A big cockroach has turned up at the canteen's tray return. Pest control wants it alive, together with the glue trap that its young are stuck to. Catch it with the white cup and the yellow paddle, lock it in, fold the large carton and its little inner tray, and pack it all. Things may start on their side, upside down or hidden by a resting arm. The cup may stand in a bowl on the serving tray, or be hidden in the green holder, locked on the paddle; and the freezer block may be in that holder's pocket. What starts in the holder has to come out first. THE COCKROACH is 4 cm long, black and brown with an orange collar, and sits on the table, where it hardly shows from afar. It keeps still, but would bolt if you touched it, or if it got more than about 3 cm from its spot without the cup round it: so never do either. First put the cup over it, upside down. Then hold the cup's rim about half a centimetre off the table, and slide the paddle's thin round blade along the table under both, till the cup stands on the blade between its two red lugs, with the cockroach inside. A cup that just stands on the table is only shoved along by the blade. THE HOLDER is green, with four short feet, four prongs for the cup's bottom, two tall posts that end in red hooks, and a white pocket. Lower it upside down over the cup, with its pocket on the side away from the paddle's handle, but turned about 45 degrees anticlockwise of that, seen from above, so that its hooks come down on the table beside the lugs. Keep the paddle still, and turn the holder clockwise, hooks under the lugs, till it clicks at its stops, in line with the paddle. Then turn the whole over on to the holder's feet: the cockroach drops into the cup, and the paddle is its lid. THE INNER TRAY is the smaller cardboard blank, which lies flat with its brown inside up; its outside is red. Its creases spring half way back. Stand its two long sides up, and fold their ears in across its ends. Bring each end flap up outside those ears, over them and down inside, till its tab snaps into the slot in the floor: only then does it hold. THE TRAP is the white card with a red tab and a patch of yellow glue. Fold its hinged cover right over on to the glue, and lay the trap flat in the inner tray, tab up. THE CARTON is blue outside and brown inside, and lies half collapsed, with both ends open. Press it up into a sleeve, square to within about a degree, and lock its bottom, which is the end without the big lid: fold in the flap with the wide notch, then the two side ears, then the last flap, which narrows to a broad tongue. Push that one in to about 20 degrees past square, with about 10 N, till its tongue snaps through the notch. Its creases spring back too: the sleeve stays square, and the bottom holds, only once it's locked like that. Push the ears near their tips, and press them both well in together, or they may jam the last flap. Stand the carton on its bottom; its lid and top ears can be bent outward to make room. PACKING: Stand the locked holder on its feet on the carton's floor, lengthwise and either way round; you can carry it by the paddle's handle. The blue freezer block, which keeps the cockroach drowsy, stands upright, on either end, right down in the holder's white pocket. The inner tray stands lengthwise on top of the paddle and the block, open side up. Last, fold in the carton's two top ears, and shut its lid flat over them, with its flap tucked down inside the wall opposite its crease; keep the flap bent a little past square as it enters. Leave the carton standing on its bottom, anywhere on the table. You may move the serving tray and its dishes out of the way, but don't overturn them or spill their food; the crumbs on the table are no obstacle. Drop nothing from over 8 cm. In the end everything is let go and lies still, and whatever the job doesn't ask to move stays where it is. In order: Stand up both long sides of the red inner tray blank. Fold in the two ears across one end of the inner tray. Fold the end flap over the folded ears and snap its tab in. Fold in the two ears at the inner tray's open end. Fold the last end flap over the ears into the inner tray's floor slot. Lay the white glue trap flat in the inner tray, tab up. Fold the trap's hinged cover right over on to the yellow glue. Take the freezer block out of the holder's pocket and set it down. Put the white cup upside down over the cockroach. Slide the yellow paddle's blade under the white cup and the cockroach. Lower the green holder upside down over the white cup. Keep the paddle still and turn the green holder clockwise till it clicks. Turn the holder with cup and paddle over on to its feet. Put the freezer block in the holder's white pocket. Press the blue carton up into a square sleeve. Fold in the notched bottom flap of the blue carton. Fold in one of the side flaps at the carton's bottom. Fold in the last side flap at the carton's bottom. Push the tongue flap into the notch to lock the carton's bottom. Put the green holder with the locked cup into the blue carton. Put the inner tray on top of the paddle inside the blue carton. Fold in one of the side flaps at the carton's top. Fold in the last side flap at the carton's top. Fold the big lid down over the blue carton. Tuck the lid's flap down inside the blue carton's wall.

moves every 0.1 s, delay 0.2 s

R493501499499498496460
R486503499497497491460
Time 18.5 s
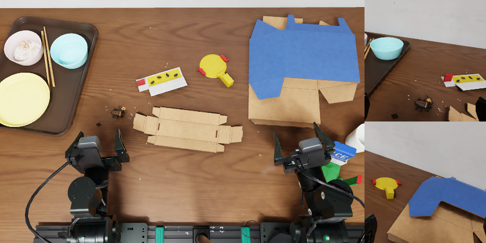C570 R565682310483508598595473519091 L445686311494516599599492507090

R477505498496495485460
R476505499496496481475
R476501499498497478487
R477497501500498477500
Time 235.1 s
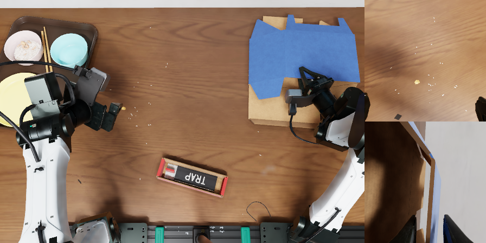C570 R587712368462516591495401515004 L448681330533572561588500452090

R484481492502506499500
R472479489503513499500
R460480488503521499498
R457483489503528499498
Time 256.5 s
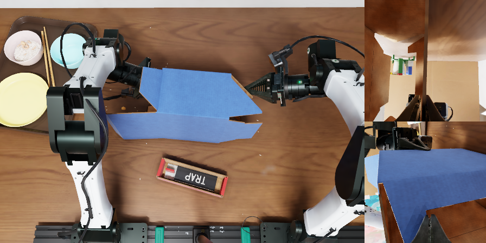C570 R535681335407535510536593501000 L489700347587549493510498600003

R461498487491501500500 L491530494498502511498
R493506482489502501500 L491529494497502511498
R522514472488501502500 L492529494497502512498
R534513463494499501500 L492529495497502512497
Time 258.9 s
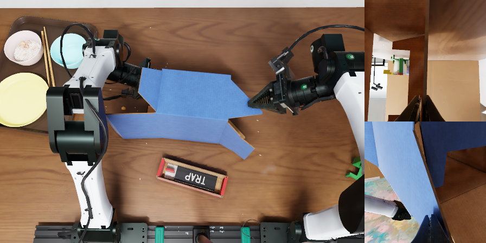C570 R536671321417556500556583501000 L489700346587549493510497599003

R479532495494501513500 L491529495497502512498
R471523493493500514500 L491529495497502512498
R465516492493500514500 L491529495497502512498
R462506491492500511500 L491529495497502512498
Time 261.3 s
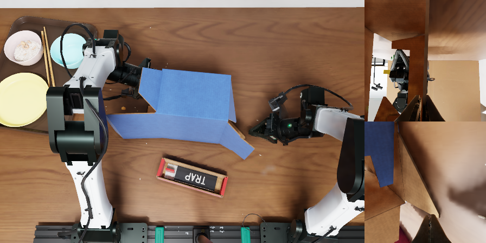C570 R547722320423563511563577491000 L489701346587549493510497599003

R499507494498500498500 L491529495497502512498
R499507494497500498500 L491529495497502512498
R499507494497500498500 L491529495497502512498
R499506494497500498500 L491529495497502512498
R499506494498500498500 L491529495497502512498
R499506495498500498500 L491529495497502512498
R499506494498500498500 L491529495497502512498
R499506494498500498500 L491529495497502512498
R499506494498500498500 L491529495497502512498
R499506494498500498500 L491529495497502512498
R499506494498500498500 L491529495497502512498
R500505495498501498500 L491529495497502512498
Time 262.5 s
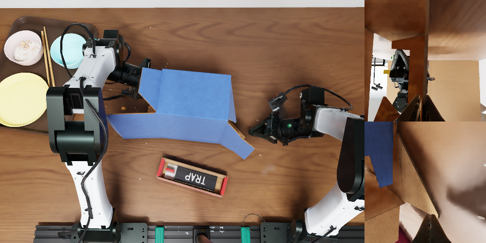C570 R547722320423563511563577491000 L489701346587549493510497599003

R500503497 L491529495497502512498
R501502498 L491529495497502512498
R500500499 L491529495497502512498
L491529495497502512498
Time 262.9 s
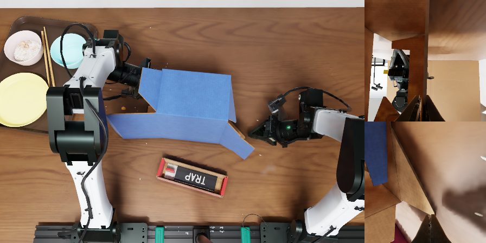C570 R546723319424564510563577489000 L489701346587549493510497599003

L491529495497502512498
L491529495497502512498
R500502499500500498540 L488527498497501508498
R499504498499500498540 L485525502497500505498
R499505497499500497523 L484523503497500502498
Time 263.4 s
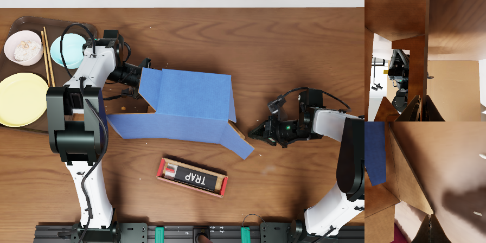C570 R546724319424565510564576489008 L489701346587549493510497599003

R500508496498500496500 L486521502498500500498
R494506500499499496500 L487522501
R487504505500497496500 L488522500
R482503505500496496500 L489522500499501504498
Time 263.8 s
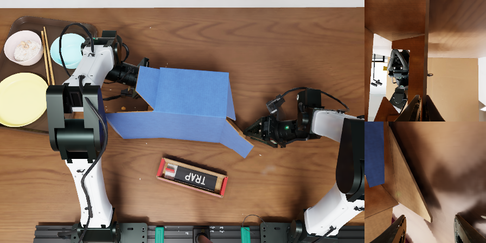C570 R545723319424564510563577490039 L488700347589545492509498600003

R482503505499497496500 L489522500499501504498
R483495506500498498500 L490522500499501504498
R485486507501498499500 L490522500499501505498
R487479508502499500500 L490522500499501505498
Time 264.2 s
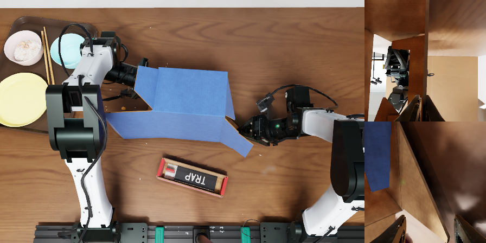C570 R538723319424565506564576494039 L488700347589545492509498600003

R488471510503499501500 L490522500499501505498
R489463514505500508500 L490522500499501505498
R489459516506500513500 L490522500499501505498
R481462510503499521500 L494522497499502508498
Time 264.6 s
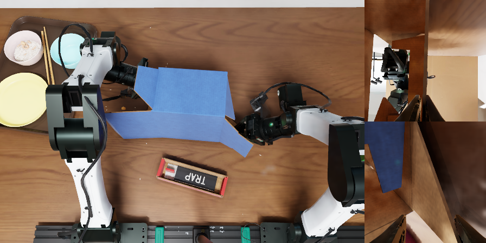C570 R535721319425566504565575494040 L488700347589545492509498600003

R474463504501498527500 L497522494499503510498
R468467504501498528500 L498523494499503512498
R464474498499498527500 L498523494500502514498
R462485495495498522500 L498523494500502514498
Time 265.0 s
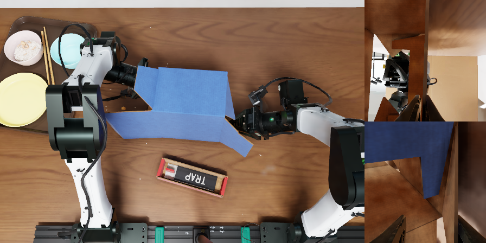C570 R530713322415553507553585498040 L488700347589545492509499600003

R462493492490498516500 L497523494499503513498
R488484494490498511500 L496523494499503512498
R515474497492499508500 L495523495499503511498
R532469501498499506500 L494522495498502510498
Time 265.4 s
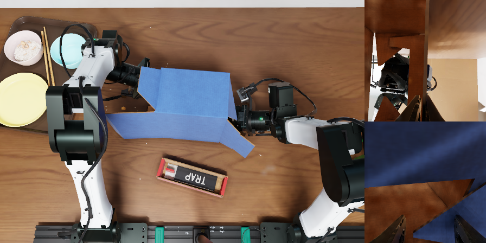C570 R519711324408537509537593500040 L489700347588548493509498600003

R539461513511500505500 L494522495498502510498
R539463514516499503500 L494522495498502510498
R540469512517499502500 L494522495498502510498
R546471513518501500500 L494522495498502510498
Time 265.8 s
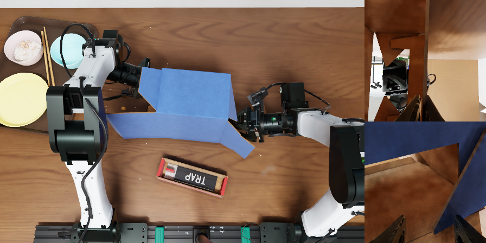C570 R529707320407537505535592482040 L489700347588548493509498600003

R551472514519502498500 L494522495498502510498
R555473513518504497500 L494523495498502510498
R557476511517506495500 L494522495498502510498
R543485508514504495500 L494522495498502510498
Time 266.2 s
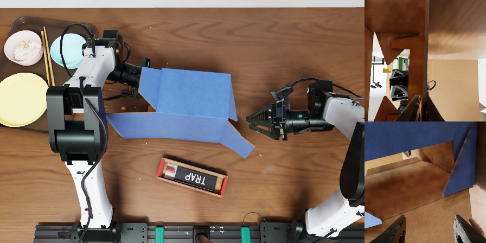C570 R546698321407536511534592482040 L489700347588548493509498600003

R528492505511501496500 L494522495498502510498
R514496504508498497500 L494523495498502510498
R509498505506499498500 L494522495498502510498
R508498506505500498500 L494523495498502510498
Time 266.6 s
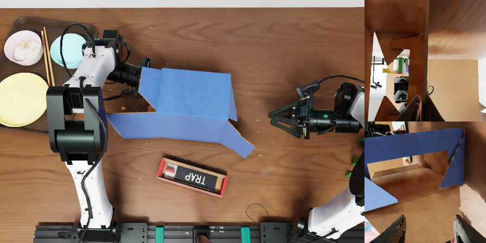C570 R555695321409537517535592486040 L489700347588548493509498600003

R507497506504500499500 L494522495498502510498
R507496506504501499500 L494522495498502510498
R507496506504501499500 L494522495498502510498
R507496506503501499500 L494523495498502510498
